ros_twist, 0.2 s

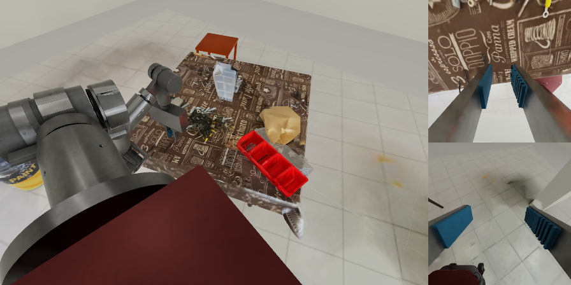R 518 -381 92, 73 -2 -68, -2 -100 0, 74. L 218 589 96, 1 0 -100, 39 -92 1, 25. Base. Head 52 53. Camera 27 64 747, 37 48 -79, 80 -61 0

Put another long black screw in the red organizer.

right_twist: {linear: {x: 0.000, y: 0.000, z: 0.000}, angular: {x: 0.00, y: 0.00, z: 0.00}}
right_gripper: {position: 0.074}
left_twist: {linear: {x: -0.113, y: 0.124, z: -0.097}, angular: {x: 0.03, y: 0.02, z: 0.20}}
left_gripper: {position: 0.025}
cmd_vel: {linear: {x: 0.000, y: 0.000}, angular: {z: 0.00}}
head: {pan: 0.00, tilt: 0.00}
